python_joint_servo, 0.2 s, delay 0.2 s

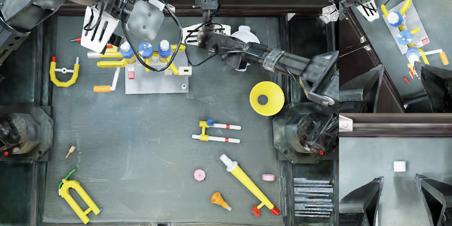R joints -37 22 14 -36 38 77, 340 -124 43, 50 6 -87, 6 -100 -3, 47. L joints 31 14 -41 -4 100 53, 226 75 354, 8 -27 -96, -90 39 -18, 48. Camera 1 -5 857, 8 -2 -100, 0 -100 2
right.servo_j([-0.640, 0.379, 0.246, -0.630, 0.668, 1.350])
right.gripper.move(0.047)
left.servo_j([0.540, 0.252, -0.719, -0.070, 1.754, 0.921])
left.gripper.move(0.048)

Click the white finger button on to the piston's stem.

right.servo_j([-0.647, 0.451, 0.216, -0.670, 0.660, 1.406])
left.servo_j([0.538, 0.244, -0.717, -0.075, 1.747, 0.916])
left.gripper.move(0.049)
